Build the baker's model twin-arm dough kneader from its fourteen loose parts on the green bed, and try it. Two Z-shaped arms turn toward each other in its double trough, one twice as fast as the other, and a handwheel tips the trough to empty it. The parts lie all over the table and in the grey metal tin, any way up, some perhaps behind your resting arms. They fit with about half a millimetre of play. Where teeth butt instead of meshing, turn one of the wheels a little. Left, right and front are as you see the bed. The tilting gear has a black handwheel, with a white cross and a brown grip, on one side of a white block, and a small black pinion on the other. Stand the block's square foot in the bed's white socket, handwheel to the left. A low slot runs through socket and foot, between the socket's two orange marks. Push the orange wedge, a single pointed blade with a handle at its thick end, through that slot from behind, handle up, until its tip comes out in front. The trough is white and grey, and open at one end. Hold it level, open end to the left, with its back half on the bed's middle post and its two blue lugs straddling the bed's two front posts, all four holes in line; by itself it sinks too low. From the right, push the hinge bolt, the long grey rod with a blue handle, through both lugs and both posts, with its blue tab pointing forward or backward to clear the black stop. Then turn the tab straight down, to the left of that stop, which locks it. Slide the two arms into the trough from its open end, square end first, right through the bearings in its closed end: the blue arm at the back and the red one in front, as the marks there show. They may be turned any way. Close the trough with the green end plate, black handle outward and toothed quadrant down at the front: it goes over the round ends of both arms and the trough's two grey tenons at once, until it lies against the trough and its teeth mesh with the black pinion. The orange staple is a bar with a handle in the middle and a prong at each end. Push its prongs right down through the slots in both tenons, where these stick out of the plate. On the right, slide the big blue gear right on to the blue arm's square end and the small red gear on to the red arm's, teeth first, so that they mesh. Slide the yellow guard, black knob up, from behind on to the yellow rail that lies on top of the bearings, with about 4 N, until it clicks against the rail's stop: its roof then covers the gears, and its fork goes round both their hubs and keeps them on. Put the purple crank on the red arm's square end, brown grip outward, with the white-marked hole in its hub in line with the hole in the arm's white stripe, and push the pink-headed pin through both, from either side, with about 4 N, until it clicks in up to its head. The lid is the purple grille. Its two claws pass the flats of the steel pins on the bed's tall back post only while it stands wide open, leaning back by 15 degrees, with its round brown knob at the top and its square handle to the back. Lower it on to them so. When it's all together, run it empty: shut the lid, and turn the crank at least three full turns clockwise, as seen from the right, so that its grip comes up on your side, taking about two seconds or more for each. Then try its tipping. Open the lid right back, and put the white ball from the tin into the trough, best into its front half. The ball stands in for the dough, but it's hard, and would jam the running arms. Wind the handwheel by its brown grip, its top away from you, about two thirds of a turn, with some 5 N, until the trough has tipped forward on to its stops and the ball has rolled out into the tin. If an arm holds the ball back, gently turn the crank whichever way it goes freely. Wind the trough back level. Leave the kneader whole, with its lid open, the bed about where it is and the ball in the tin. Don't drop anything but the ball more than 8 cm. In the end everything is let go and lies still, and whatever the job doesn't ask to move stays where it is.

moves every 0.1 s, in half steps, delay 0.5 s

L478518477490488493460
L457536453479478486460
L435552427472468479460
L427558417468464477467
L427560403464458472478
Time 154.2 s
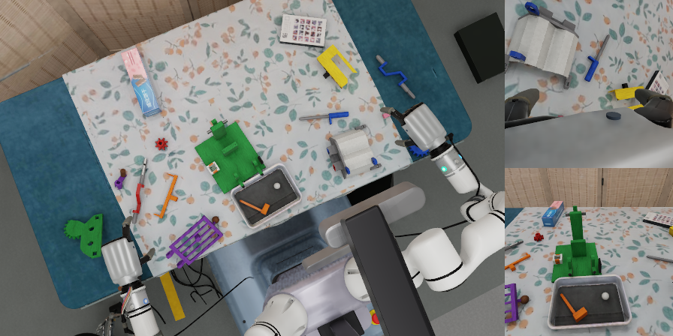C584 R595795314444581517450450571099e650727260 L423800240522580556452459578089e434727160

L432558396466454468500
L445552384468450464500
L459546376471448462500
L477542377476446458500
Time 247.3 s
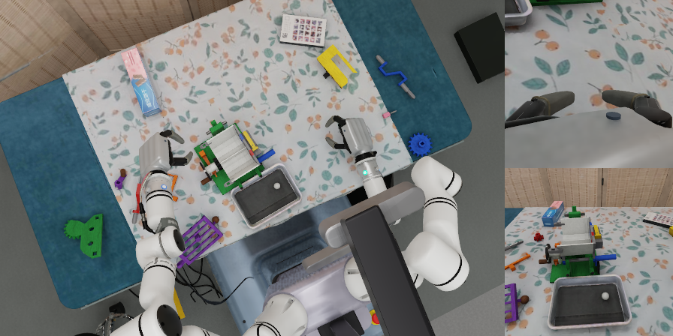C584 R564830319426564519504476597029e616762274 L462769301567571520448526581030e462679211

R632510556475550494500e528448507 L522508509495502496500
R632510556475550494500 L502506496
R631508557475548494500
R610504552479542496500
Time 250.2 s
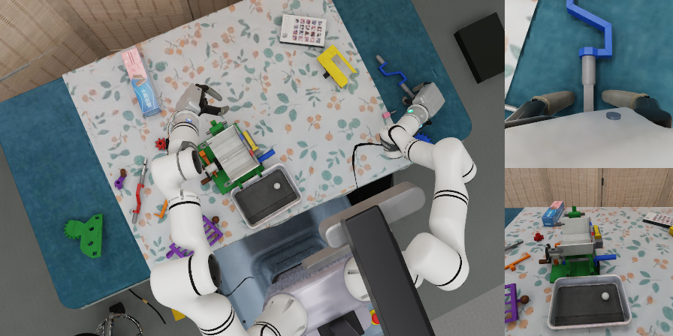C584 R627844350466586537578503563019e618750282 L482765322580560509455549575029e474686228

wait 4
R500482500 L514510502
R500466500 L528522504
R504452505 L559544505
R505450506 L578560507
R484442525508488491495 L554542502
R467434545517476482495 L517516500
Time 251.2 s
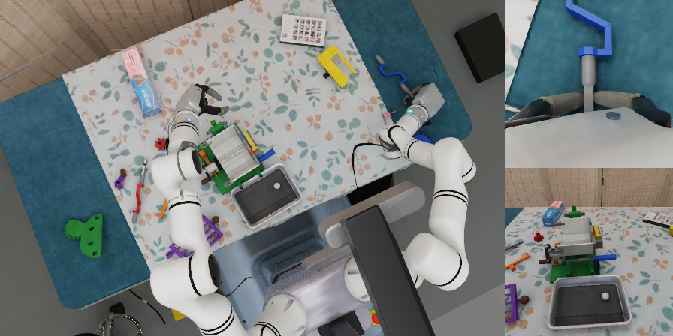C584 R626844349466587536577504563009e618749282 L483765323580559510455548575029e476687229

R440422560524466479495 L494500502
R431414562528462477495
R419408559530460477495
R411410552530462477495
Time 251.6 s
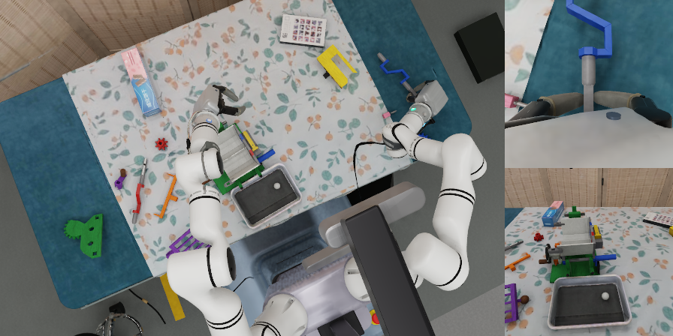C584 R625833352467587538574499567009e619743284 L495774324580559509455549575029e481688232

R400416540530460480495
R390422533531460484495
R383434518529460486495
R377438510529460488495
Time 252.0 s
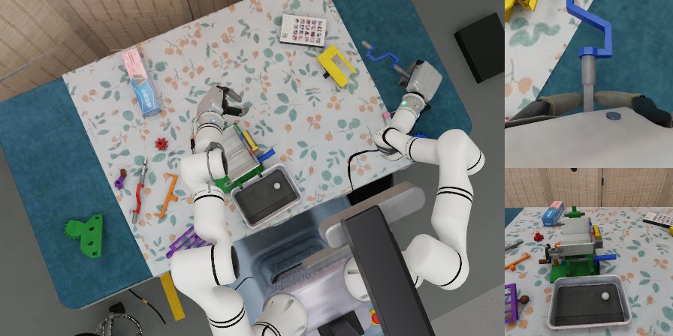C584 R612819362469584545556478580009e616740286 L494774324580559509455549575029e482689232

R375442497528458491495
R375444487530460493495
R378452474528460494495
R375456467526460495495e473522498
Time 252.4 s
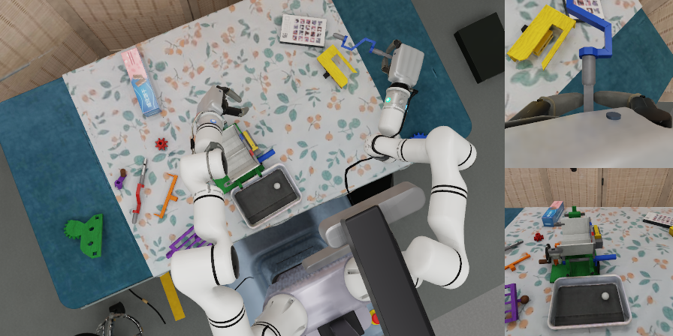C584 R588801369465577554525452584009e609740288 L494774324580560509455549575029e482689232

R378464454528460497495
R378470444527460500495
R384480432524458499495
R386480426524458502495
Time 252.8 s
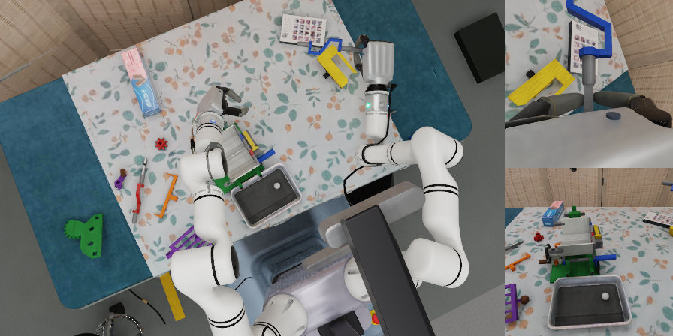C584 R563791366453568556499436577009e603743289 L494774324580560509455549575029e482689232

R395484417522460503495
R396488408522460503495
R406490408520460503495
R414490412520462503495
